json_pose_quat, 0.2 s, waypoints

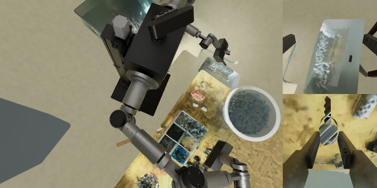R 589 -347 23, 0 0 -100, -23 -97 0, 23. L 603 406 -185, 76 3 -65, 2 -100 -2, 92. Base. Head -40 52. Camera 154 -343 972, -7 17 -98, 92 40 0
{"right": {"position": [0.589, -0.347, 0.023], "rotation": [0.000, -0.993, 0.115, 0.002], "gripper": 0.023}, "left": {"position": [0.603, 0.406, -0.185], "rotation": [0.016, -0.910, -0.006, -0.415], "gripper": 0.092}, "base": [0.000, 0.000, 0.000], "head": [-0.699, 0.900]}

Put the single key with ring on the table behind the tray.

{"right": {"position": [0.588, -0.347, 0.013], "gripper": 0.000}, "left": {"position": [0.603, 0.405, -0.185]}, "head": [-0.697, 0.899]}
